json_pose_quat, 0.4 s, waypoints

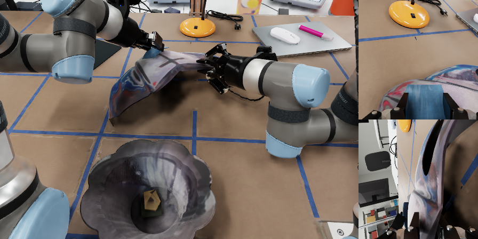R 507 -14 87, 67 66 -34, -33 -15 -93, 22. L 577 126 97, 57 -48 -67, -41 -87 27, 45. Camera -68 11 481, 68 5 -73, 6 -100 -1
{"right": {"position": [0.507, -0.014, 0.087], "rotation": [0.541, -0.734, 0.364, -0.190], "gripper": 0.022}, "left": {"position": [0.577, 0.126, 0.097], "rotation": [0.209, 0.901, -0.146, 0.351], "gripper": 0.045}}

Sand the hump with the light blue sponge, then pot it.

{"right": {"position": [0.506, -0.015, 0.084], "rotation": [0.538, -0.736, 0.366, -0.187], "gripper": 0.000}, "left": {"position": [0.558, 0.110, 0.102], "rotation": [0.187, 0.898, -0.159, 0.366], "gripper": 0.005}}
